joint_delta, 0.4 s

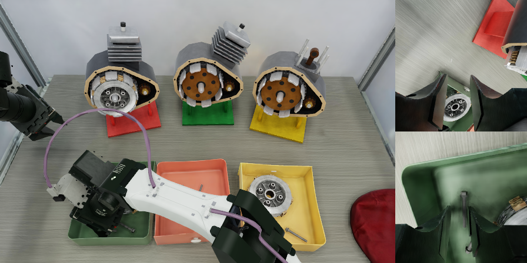R joints 62 148 132 -46 -20 -11, 223 231 23, -11 55 -83, 97 -14 -22, 21. L joints 10 97 85 -43 3 -39, 423 356 172, 57 5 -82, 63 -67 39, 31. Camera 4 0 709, 60 1 -80, 2 -100 0

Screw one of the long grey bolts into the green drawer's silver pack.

R499505500495505497479 L500500500500500500501
